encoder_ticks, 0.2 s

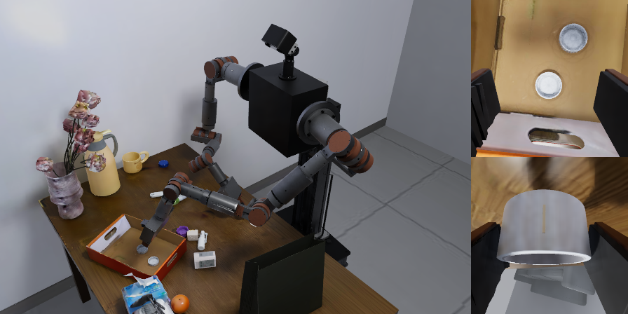R joints -84 90 58 -97 41 88 89, 289 11 44, -29 56 -78, -69 -68 -23, 45. L joints -135 -98 130 -61 -24 75 2, 740 53 143, 25 -33 -91, -81 -59 -1, 57. Torso joints 552. Base. Head 0 50. Camera 1068 1200 1307, -44 -70 -56, -85 53 0
1087,3075,2710,939,2517,3050,3059,45,507,934,3529,1356,1770,2906,2072,57,552,0,0,2048,2048,2615

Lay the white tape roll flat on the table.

1059,3082,2772,950,2554,3079,3131,40,507,934,3529,1356,1770,2906,2072,56,552,0,0,2048,2048,2615
